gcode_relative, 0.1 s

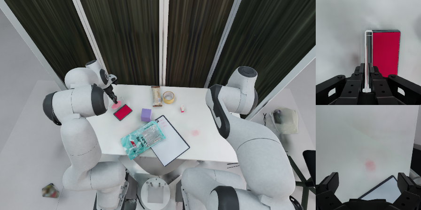R 360 -342 305, 0 -2 -100, -100 -2 0, 85. L 530 319 78, -24 -27 -93, -62 -70 36, 6. Camera -81 -30 1120, 50 3 -87, 6 -100 -1

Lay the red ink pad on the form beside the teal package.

T1 G91 G1 X0.4 Y-0.1 Z-0.3
T2 G91 G1 X-0.3 Y0.1 Z13.8 A0.0 B0.0 C0.0 S0.0
